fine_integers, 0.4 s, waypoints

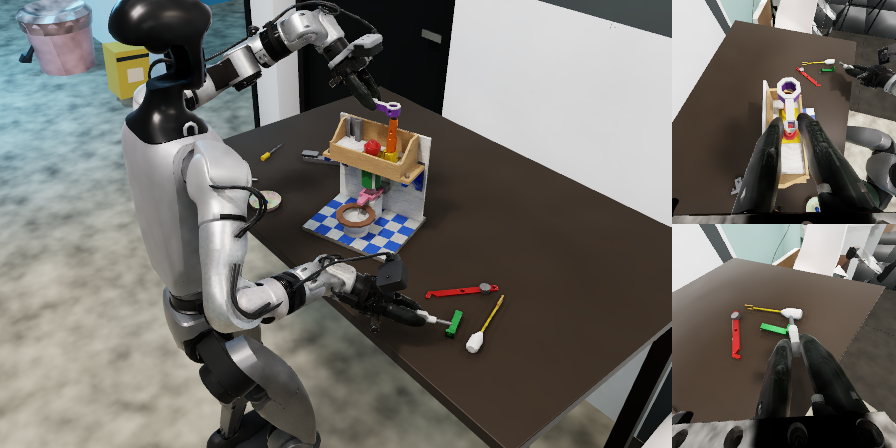R 231 -336 60, 68 -56 -48, -66 -75 -5, 8. L 382 -15 285, 26 -66 -71, -93 -36 0, 14. Camera -293 -829 783, 47 65 -60, 81 -58 0
23065,-33574,5974,22888,-9027,13869,771,38200,-1542,28468,21150,-14440,8779,1358

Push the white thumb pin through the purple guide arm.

30221,-22954,12745,27403,-8322,16602,0,38190,-1552,28484,21145,-14436,8781,0
